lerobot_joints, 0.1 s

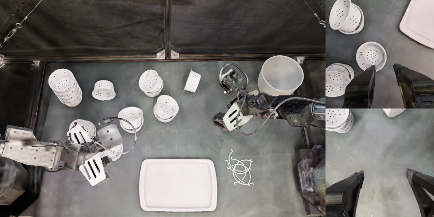R joints -33 -2 50 12 9 8, 199 -157 57, 27 47 -84, 66 -73 -20, 65. L joints 1 -16 49 25 38 -46, 60 174 105, 25 -35 -90, -88 -48 -5, 29. Camera -172 11 955, 40 1 -92, 0 -100 -1
{"right_j1.pos": -32.9, "right_j2.pos": -1.8, "right_j3.pos": 50.0, "right_j4.pos": 12.1, "right_j5.pos": 8.7, "right_j6.pos": 7.6, "right_grip.pos": 100, "left_j1.pos": 1.0, "left_j2.pos": -16.0, "left_j3.pos": 49.1, "left_j4.pos": 25.3, "left_j5.pos": 38.0, "left_j6.pos": -45.7, "left_grip.pos": 44}

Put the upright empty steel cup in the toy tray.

{"right_j1.pos": -32.9, "right_j2.pos": -1.8, "right_j3.pos": 50.0, "right_j4.pos": 12.1, "right_j5.pos": 8.7, "right_j6.pos": 7.6, "right_grip.pos": 100, "left_j1.pos": 1.9, "left_j2.pos": -14.5, "left_j3.pos": 48.5, "left_j4.pos": 25.0, "left_j5.pos": 37.2, "left_j6.pos": -45.6, "left_grip.pos": 43}
